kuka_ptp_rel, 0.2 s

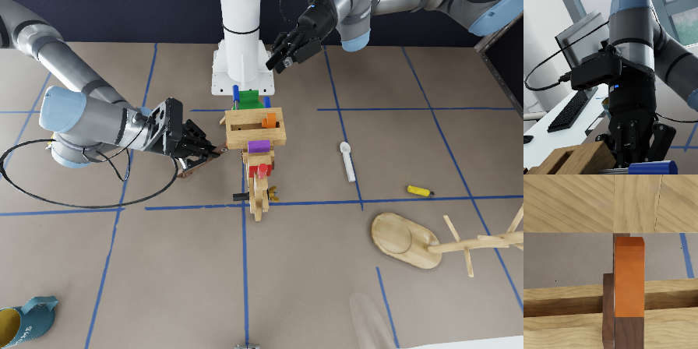R joints 46 -53 72 -15 140 5, 506 -78 194, -10 73 -67, 99 5 -10, 15. L joints -12 -102 -120 -160 -61 7, 361 81 340, 62 -72 -31, -77 -49 -41, 32. Camera 807 5 703, -41 7 -91, 6 100 5

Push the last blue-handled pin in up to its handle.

R: GRIP(0.1)
L: PTP_REL {A1 0.88, A2 -2.08, A3 0.01, A4 4.74, A5 1.58, A6 -5.69}
